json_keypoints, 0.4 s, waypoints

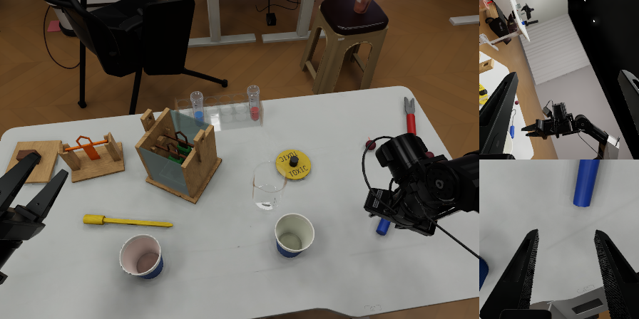R 273 -313 89, 19 -9 -98, -57 -82 -3, 47. L 330 229 324, 76 -62 21, -33 -9 94, 85. Camera 74 13 688, 54 -9 -84, -16 -99 0
{"right": {"points": [250.8, -302.3, 206.8, 292.3, -285.7, 90.5, 253.7, -340.6, 88.3]}, "left": {"points": [239.1, 303.4, 299.4, 313.0, 224.7, 373.6, 347.5, 234.0, 275.0]}}

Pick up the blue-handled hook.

{"right": {"points": [255.4, -320.2, 176.8, 293.2, -307.7, 58.8, 250.4, -358.3, 58.4]}, "left": {"points": [239.3, 303.3, 299.3, 313.2, 224.5, 373.5, 347.6, 233.8, 274.6]}}
